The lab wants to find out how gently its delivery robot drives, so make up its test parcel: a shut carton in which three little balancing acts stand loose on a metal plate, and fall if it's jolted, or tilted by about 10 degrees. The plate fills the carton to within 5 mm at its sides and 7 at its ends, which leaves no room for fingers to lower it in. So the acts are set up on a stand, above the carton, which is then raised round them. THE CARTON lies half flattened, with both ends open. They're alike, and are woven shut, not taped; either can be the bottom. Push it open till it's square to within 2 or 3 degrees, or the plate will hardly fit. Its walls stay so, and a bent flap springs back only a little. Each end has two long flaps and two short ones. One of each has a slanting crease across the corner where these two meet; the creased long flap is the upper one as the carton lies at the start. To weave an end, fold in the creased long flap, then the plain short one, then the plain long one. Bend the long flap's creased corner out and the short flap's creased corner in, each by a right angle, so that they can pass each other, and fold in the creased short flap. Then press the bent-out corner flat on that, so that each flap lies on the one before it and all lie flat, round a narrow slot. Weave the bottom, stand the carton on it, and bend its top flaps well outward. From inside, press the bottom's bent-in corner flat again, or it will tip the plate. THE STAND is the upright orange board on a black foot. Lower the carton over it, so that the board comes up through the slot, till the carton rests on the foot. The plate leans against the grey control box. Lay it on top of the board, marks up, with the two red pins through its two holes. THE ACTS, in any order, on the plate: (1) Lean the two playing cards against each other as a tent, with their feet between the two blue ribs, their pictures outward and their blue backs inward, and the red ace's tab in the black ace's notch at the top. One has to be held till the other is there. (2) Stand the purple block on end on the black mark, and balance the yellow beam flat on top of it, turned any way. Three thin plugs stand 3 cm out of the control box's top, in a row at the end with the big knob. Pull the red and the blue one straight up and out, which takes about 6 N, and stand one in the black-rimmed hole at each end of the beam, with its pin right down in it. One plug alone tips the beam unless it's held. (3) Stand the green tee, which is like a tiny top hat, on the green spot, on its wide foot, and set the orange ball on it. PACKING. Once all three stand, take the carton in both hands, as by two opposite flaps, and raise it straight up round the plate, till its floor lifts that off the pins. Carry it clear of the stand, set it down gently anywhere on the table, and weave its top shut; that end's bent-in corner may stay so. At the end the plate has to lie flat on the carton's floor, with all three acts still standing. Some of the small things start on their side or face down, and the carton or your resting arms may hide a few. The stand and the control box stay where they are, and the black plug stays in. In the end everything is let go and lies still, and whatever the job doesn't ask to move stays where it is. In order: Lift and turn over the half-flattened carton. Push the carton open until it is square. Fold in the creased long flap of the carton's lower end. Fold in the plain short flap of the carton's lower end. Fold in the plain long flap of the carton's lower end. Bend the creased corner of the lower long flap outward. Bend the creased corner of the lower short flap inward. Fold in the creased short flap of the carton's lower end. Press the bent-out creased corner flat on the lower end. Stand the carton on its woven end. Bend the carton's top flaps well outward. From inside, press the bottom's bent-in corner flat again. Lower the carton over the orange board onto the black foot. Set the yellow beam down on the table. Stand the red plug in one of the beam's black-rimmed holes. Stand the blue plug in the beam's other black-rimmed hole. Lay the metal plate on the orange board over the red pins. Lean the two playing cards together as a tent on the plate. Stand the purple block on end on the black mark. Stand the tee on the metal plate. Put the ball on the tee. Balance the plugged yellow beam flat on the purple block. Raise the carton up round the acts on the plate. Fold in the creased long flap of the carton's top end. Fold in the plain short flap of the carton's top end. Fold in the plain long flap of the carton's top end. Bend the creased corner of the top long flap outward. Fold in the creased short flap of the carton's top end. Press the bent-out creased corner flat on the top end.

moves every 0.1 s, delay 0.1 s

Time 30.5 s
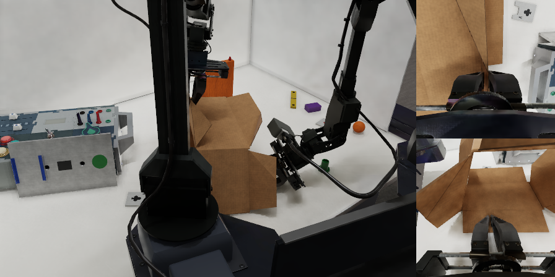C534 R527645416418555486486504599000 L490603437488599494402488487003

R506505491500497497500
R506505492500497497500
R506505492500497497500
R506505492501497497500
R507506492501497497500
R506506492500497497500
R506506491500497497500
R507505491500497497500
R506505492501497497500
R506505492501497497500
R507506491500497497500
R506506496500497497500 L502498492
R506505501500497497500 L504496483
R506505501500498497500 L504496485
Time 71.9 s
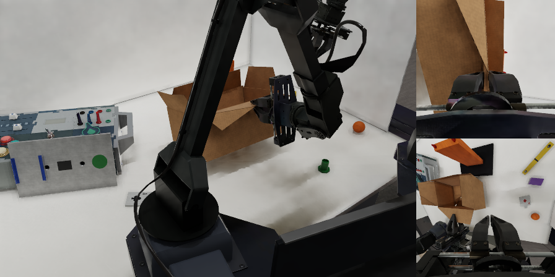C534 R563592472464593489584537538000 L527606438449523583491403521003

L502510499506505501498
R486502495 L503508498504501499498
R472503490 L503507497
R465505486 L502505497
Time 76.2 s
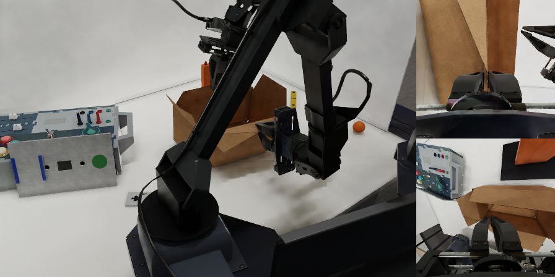C534 R505599451464593489584537539000 L530617432453516587495401515002

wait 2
R499512505499501500500 L497499505
R497524511 L494498511
R496536516499502499500 L494498509
R497543518499503498500 L495499506
R494526526500502498500 L499500502
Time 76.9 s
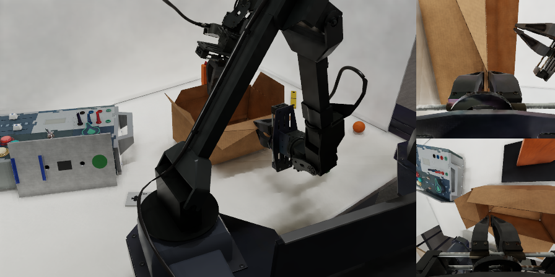C534 R503604453462592489584539538000 L529617434454515587494401515002

R491509532
R487498538
R487497540
R488505541
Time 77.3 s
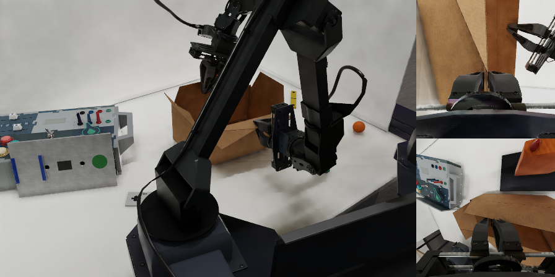C534 R498606462463592490585538537000 L529617434454515587495401515002

R488511541
R490522538
R491530534
R496524522
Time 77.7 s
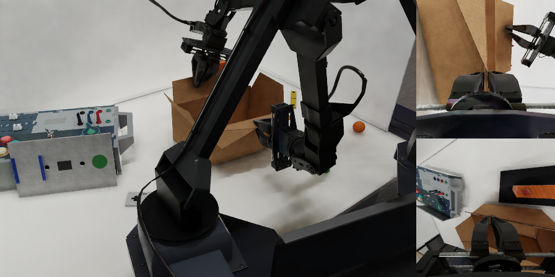C534 R493609472463592490585538537000 L529617435454515587495401515003

R501514515
R507503497
R511497482
R512490470
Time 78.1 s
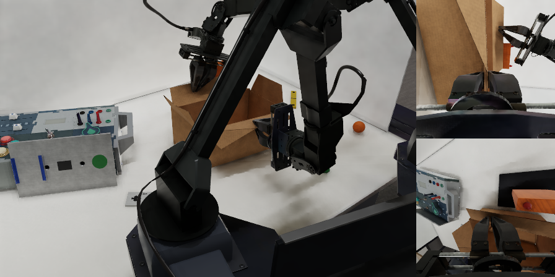C534 R493613474464593490585537536000 L529617435453516587495401515003

R507488474
R509494470
R514502468
R518503465
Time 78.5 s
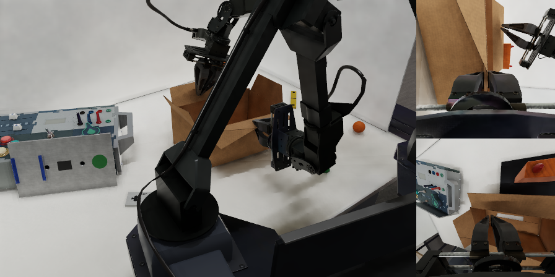C534 R496610464464593490585537537000 L529617435453516587495401515003

R512503474
R510513477
R511524478
R511527478
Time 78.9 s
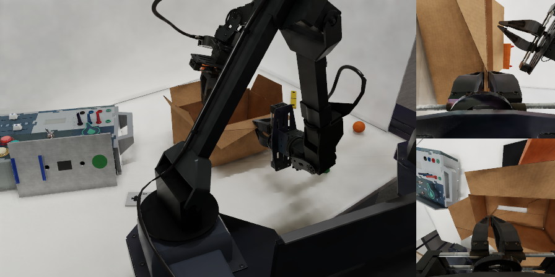C534 R500613454464593490585537537000 L529617435453516587495401515003

R505531485
R500537493
R500535497
R499540497
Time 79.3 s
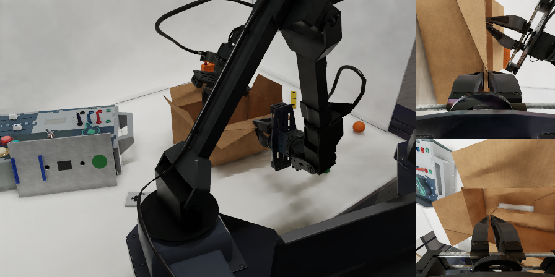C534 R500621450462592491585539536000 L529617435453516587495401515003

R496542497
R494546497
R491543498
R494529499
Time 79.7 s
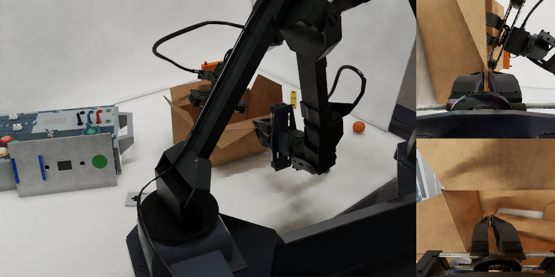C534 R498633450463592490585538536000 L529617435453516587495401515003

R498517499
R504511494
R509511488
R514513484
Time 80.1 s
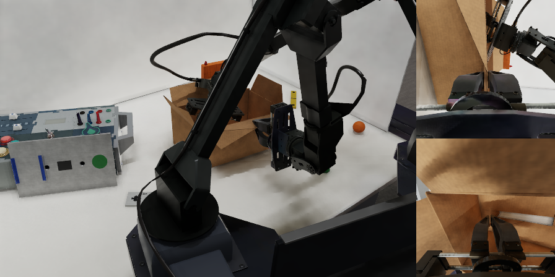C534 R497638449463592491585538536000 L529617435453516587495401515003

R516510484
R517508492
R517508500
R513510504
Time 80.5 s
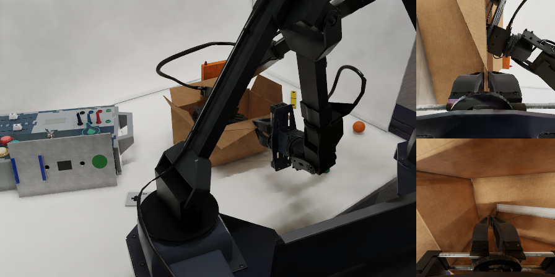C534 R501641444463592490585538537000 L529617435453516587495401515003

R511514506
R508511506
R508510505
R509510504
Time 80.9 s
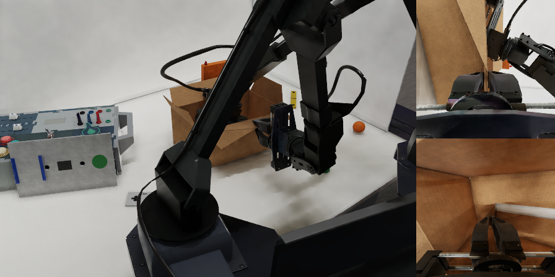C534 R502642444462592490584539538000 L529617435453516587495401515003

R509510504
R507497508
R506485513
R502470514
R497458515
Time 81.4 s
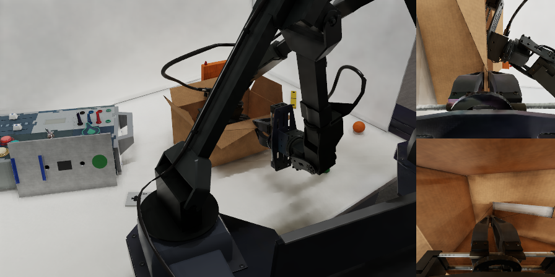C534 R504639445465593489585537537000 L529617435453515587495401515003

R496465511
R497466505
R497461501
R496454500
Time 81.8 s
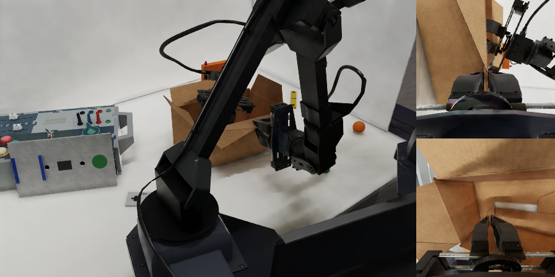C534 R503629447465593489586537537000 L529617435453515587495401515003

R496465500
R496468492499503501500
R496465484498506500500
R495461481498507500500
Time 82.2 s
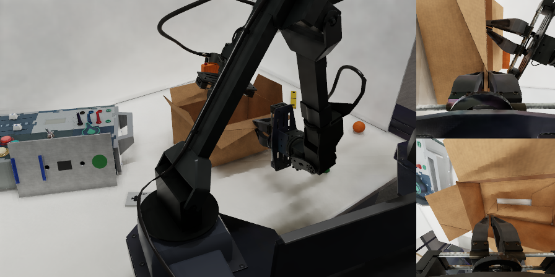C534 R503618447465593490587537533000 L529617435453515587495401515003

R495470485499504501500
R496477486498504501500
R496479487498505501500
R496480487498506500500
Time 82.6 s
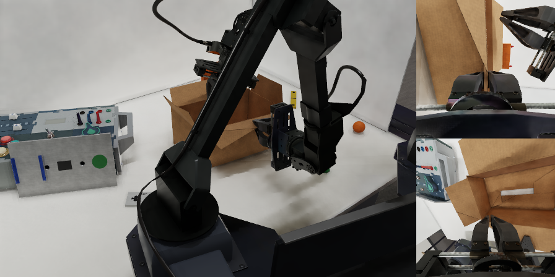C534 R503609441464593489589537525000 L529617435453515587495401515003

R496482487499504500500
R497485490499503501500
R497486492499503501500
R497488493499503501500
